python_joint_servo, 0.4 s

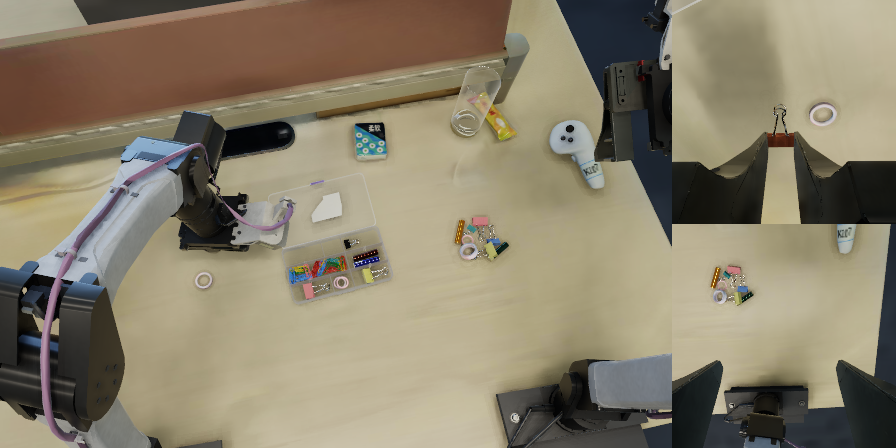R joints -12 86 110 -88 -4 -9, 272 -359 317, 44 -1 -90, -3 -100 0, 87. L joints -20 109 81 -62 14 85, 324 183 74, -8 -23 -97, -96 27 2, 19. Camera 3 43 868, 38 -6 -92, -16 -99 0
right.servo_j([-0.206, 1.498, 1.919, -1.538, -0.078, -0.156])
right.gripper.move(0.087)
left.servo_j([-0.356, 1.899, 1.414, -1.080, 0.246, 1.488])
left.gripper.move(0.019)

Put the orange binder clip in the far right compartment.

left.servo_j([-0.525, 1.951, 1.497, -0.992, 0.257, 1.183])
left.gripper.move(0.007)
